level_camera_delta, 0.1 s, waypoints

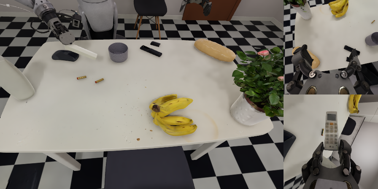R -299 407 569, 59 59 -54, 42 -80 -42, 50. L 274 311 737, -9 59 -80, -99 -1 10, 121. Camera 541, 5 80 60, 100 -6 0

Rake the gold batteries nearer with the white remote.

R481506511512512489458
